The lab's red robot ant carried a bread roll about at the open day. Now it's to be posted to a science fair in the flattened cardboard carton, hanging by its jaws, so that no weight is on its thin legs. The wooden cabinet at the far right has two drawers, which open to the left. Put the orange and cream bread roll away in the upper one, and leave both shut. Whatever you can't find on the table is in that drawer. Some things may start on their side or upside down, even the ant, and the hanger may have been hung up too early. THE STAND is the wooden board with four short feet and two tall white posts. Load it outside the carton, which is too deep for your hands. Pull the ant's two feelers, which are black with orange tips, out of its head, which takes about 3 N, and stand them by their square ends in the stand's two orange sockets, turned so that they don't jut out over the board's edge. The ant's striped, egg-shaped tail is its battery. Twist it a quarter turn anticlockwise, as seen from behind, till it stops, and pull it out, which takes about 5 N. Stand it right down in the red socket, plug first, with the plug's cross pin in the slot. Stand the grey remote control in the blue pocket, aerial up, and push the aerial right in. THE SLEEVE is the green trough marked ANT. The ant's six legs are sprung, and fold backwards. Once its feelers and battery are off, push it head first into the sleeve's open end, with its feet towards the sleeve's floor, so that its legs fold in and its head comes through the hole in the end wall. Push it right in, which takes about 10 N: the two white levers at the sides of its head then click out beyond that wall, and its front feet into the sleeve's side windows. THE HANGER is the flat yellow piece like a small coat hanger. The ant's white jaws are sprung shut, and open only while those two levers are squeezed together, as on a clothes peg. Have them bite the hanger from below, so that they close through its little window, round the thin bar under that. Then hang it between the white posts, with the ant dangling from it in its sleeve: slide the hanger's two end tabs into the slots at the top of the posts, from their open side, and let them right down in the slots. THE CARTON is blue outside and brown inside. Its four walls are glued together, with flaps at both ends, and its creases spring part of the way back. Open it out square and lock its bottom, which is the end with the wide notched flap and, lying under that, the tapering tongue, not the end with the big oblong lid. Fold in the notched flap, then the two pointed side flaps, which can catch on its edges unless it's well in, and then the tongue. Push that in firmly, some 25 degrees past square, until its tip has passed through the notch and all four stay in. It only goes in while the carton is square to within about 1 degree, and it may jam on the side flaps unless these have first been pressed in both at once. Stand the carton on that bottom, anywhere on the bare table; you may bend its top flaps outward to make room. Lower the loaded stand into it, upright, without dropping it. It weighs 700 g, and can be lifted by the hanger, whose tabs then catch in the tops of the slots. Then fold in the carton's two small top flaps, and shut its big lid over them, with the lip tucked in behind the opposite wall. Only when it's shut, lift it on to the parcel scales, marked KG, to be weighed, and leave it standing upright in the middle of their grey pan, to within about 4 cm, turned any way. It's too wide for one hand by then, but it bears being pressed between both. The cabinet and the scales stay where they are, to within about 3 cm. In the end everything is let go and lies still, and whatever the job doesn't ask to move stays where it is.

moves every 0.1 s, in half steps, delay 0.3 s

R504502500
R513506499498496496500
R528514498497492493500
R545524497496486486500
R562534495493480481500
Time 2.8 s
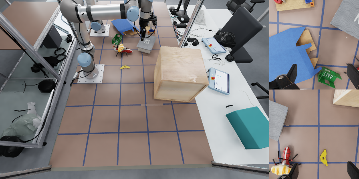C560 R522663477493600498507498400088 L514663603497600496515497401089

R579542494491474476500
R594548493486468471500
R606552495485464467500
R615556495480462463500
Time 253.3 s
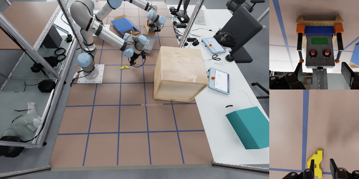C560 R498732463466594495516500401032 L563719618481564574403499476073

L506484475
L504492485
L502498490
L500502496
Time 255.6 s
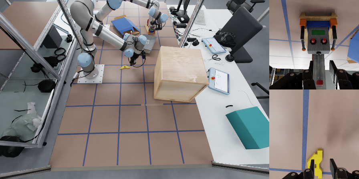C560 R498732463466594495516500401032 L564709612480564574403499476026

L499452512478500495500
L499458512477500493500
L497464517467500491500
L497470521459500488500
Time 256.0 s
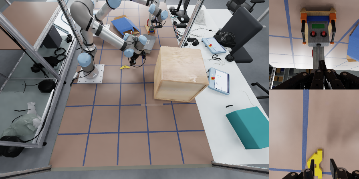C560 R498732463466594495516500401032 L564704613481566572403499476001

L495476527451500485500
L496478529446502483500
L496484529446502483500
L495490527447502485500
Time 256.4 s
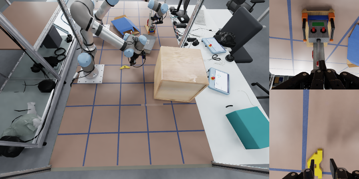C560 R498732463466594495516500401032 L564700614483576563403499476001

L496504520459502488500
L498516514472502493500
L499528507484502494500
L500534504492500497500
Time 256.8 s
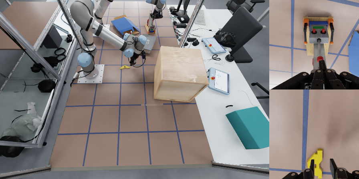C560 R498732463466594495516500401032 L564698618488589545403499476001

L499528503
L499528503
L499528503
L499528503
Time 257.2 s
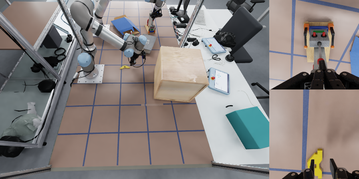C560 R498732463466594495516500401032 L563701619491593537403500477001

L498528501
L498528501
L498526501
L498524501
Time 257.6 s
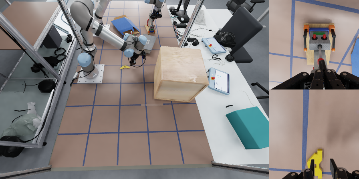C560 R498732463466594495516500401032 L563704619491593536403500476001

L500524500
L500522500
L500520500
L500518500
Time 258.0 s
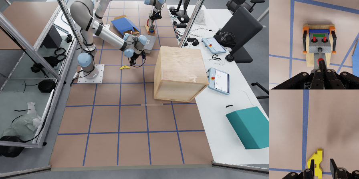C560 R498732463466594495516500401032 L563707619491593536403500476001

L498516501
L498514501
L498512501
L498512501
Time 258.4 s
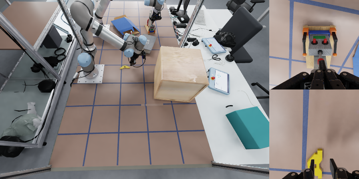C560 R498732463466594495516500401032 L563709619491593536403500476001

L498510501
L500510500
L500510500
L500510500
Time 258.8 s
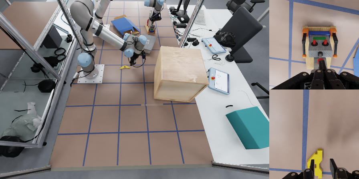C560 R498732463466594495516500401032 L563711619491593536403500476001

L500510500
L498510501
L498510501
L498510501
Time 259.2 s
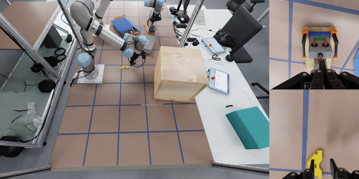C560 R498732463466594495516500401032 L563712619491593536403500476001

L498510501
L500510500
L500510500
L500508500
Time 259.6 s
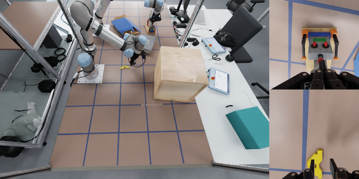C560 R498732463466594495516500401032 L563713619491593536403500476001

L498506501
hold
hold
hold
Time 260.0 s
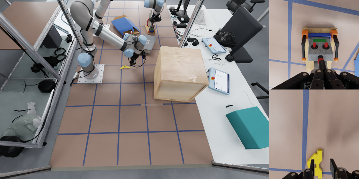C560 R498732463466594495516500401032 L563714619491593536403500476001

hold
L501488497
L502476495
L503464492
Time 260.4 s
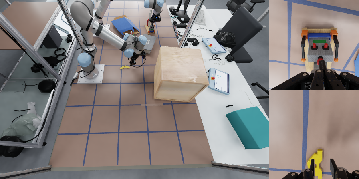C560 R498732463466594495516500401032 L563714619491593536403500476001

L506454489
L505448487
L505446487
L505446487
L504458489
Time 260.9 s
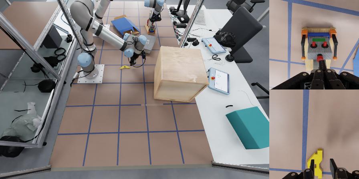C560 R498732463466594495516500401032 L563711618490593536403499476001

L503470492
L502480495
L503486496
L501490497
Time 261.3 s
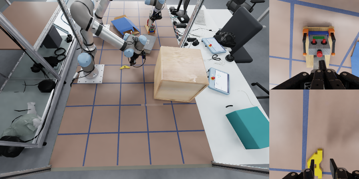C560 R498732463466594495516500401032 L564706617490593536403499476001

L502494499
hold
hold
hold
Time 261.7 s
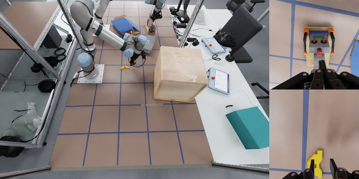C560 R498732463466594495516500401032 L564704616491593536403499476001

L500504500
L500504500
hold
L498504501
L498504501
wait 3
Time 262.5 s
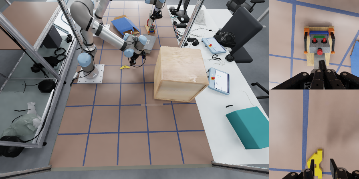C560 R498732463466594495516500401032 L564704616491593536403500476001

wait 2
L500508504
L499516507
L499522507
L500526509
L499528507
L497526508
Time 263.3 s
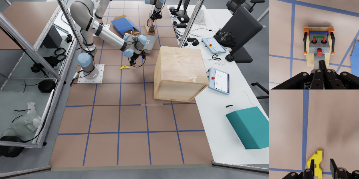C560 R498732463466594495516500401032 L564705617491593536403500476001

L497524508
L499522507
L499520507
L499518507
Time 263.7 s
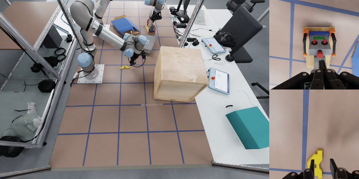C560 R498732463466594495516500401032 L564708618491593536403500476001

L498518505
L498516505
L500514504
L500512504
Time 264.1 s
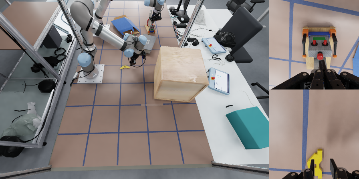C560 R498732463466594495516500401032 L563710618491593536403500476001

L499510503
L499510503
L501510502
L501510502
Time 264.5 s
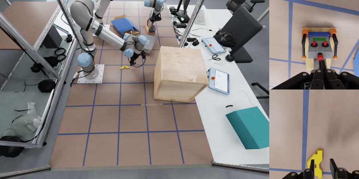C560 R498732463466594495516500401032 L563712619491593536403500476001

L501510502
L501508502
L500508500
L500508500
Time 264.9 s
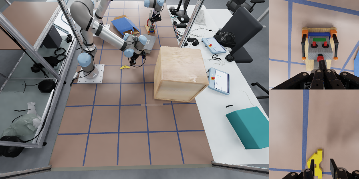C560 R498732463466594495516500401032 L563713619491593536403500476001

L500510500
L500510500
L500510500
L500508500
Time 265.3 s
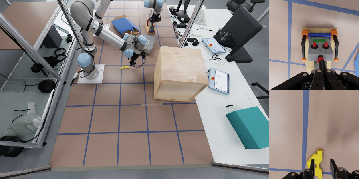C560 R498732463466594495516500401032 L563713619491593536403500476001

L500506500
L500506500
L498506501
L498506501
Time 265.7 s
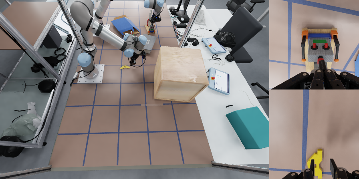C560 R498732463466594495516500401032 L563714619491593536403500476001

L498506501
L497506499
L497506499
L497506499
L497506499
L498506501
L498506501
L498506501
L498506501
L498494496
L499482494
L500470491
L503460488
L505452487
L505448487
L505448487
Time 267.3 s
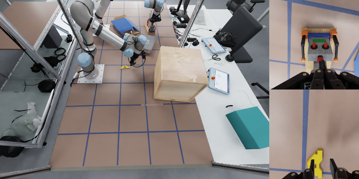C560 R498732463466594495516500401032 L563713619491593536403499476001

L503452488
L502464490
L501474493
L500484496
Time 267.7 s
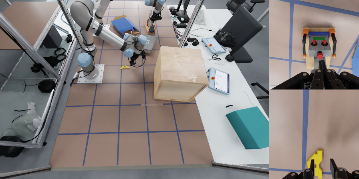C560 R498732463466594495516500401032 L564708617491593536403499476001

L501490497
L501494497
hold
hold
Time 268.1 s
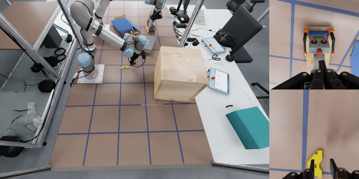C560 R498732463466594495516500401032 L564705617491593536403499476001

hold
hold
hold
R498506501500500491500
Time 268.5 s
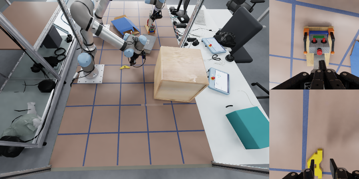C560 R498732463466594495516500401032 L564704616491593536403500476001

R497512499501502484500
R496516500503502479500
R496518500502500477500
R496518500504500476500
R496518500503500479500
R496516500503500479500
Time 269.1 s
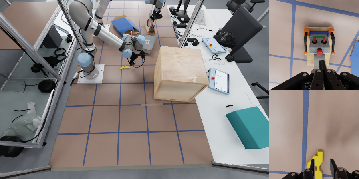C560 R498733463471596495516500401032 L564704616491593536403500476001

R496514500504500480500
R497514499503500483500
R497512499503500483500
R497510499503500488500
